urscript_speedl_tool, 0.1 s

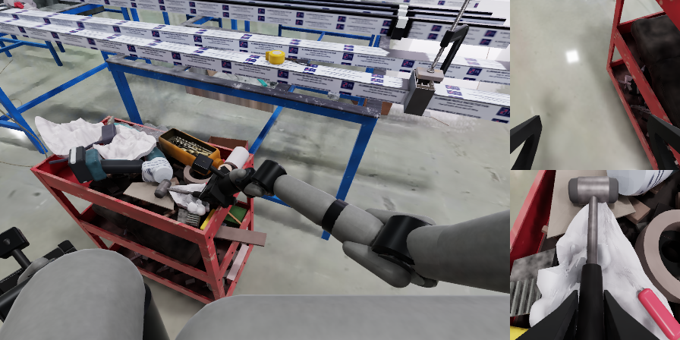R -142 556 460, -75 64 18, 23 0 97, 21. L -465 554 247, -57 64 51, 67 0 74, 89. Base. Camera 407, 0 70 71, 100 0 0

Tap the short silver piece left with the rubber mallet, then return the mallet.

speedl(in_tool([0.027, -0.006, 0.005, 0.00, 0.05, -0.01]), a=5) # right
rq_move(109) # right
speedl(in_tool([0.000, 0.000, 0.000, 0.00, 0.00, 0.00]), a=5) # left
rq_move(3) # left
set_base([0.000, 0.000, 0.00])
